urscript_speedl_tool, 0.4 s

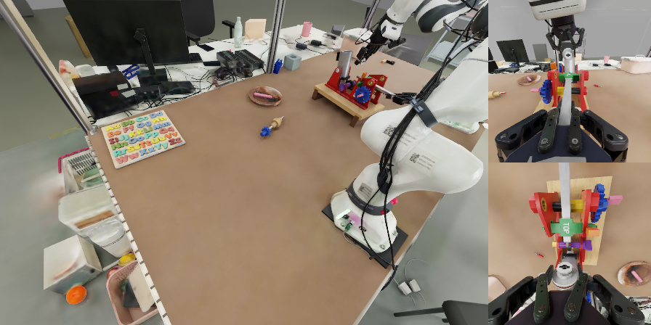R 640 415 1088, -7 95 30, -84 11 -54, 55. L 761 495 900, -50 32 80, 85 0 53, 23. Camera 669, 5 76 65, 100 -7 0

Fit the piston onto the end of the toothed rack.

speedl(in_tool([0.000, -0.001, 0.000, 0.00, 0.00, 0.00]), a=5) # right
rq_move(212) # right
speedl(in_tool([0.000, 0.000, 0.000, 0.00, 0.00, 0.00]), a=5) # left
rq_move(254) # left
